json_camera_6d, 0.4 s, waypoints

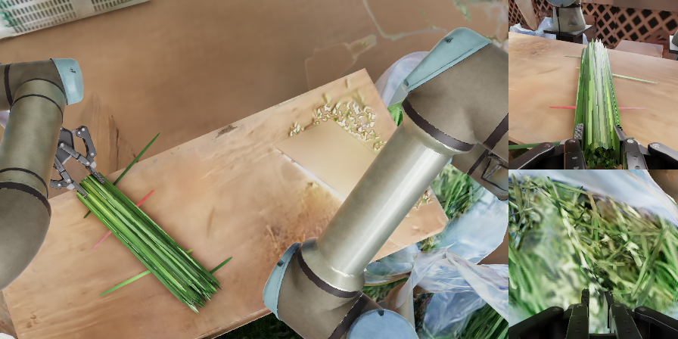R 421 -48 1650, 0 33 95, -53 -80 27, 18. L -308 27 1376, 62 72 33, -68 69 -23, 34. Camera 1353, 0 -32 -95
{"right": {"position": [0.421, -0.048, 1.650], "rotation": [-0.845, 0.505, -0.177, -0.535, -0.799, 0.274], "gripper": 0.018}, "left": {"position": [-0.308, 0.027, 1.376], "rotation": [0.395, 0.078, -0.915, -0.681, 0.694, -0.234], "gripper": 0.034}}

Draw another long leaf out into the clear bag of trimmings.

{"right": {"position": [0.421, -0.049, 1.648], "rotation": [-0.845, 0.505, -0.176, -0.535, -0.799, 0.274], "gripper": 0.021}, "left": {"position": [-0.308, 0.027, 1.377], "rotation": [0.395, 0.078, -0.915, -0.681, 0.694, -0.234], "gripper": 0.076}}
